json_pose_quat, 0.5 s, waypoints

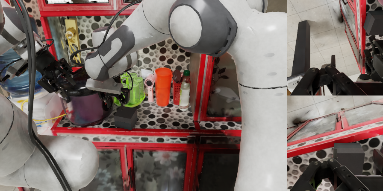R 455 174 168, 7 -3 -100, 28 96 0, 63. L 371 321 305, 4 -49 -87, 96 -22 17, 66. Camera -317 -1 714, 84 6 -53, 5 -100 -3
{"right": {"position": [0.455, 0.174, 0.168], "rotation": [0.038, 0.140, 0.989, -0.008], "gripper": 0.063}, "left": {"position": [0.371, 0.321, 0.305], "rotation": [0.214, 0.768, 0.587, -0.138], "gripper": 0.066}}

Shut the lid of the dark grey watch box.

{"right": {"position": [0.457, 0.175, 0.168], "rotation": [0.039, 0.140, 0.989, -0.008]}, "left": {"gripper": 0.065}}
